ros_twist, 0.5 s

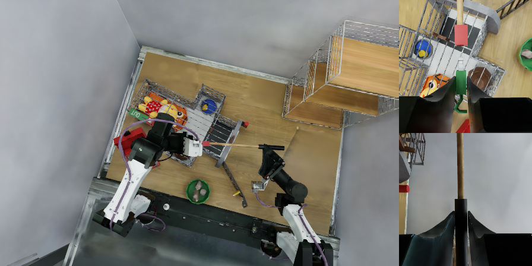R 342 -139 237, 52 84 12, -18 -3 98, 18. L 293 162 251, 26 -69 -68, -96 -17 -20, 14. Camera 172 93 1117, 19 4 -98, 23 -97 0

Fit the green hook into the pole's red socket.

right_twist: {linear: {x: 0.000, y: 0.000, z: 0.000}, angular: {x: 0.00, y: 0.00, z: 0.00}}
right_gripper: {position: 0.000}
left_twist: {linear: {x: 0.002, y: -0.007, z: 0.001}, angular: {x: -0.01, y: 0.00, z: 0.00}}
left_gripper: {position: 0.000}
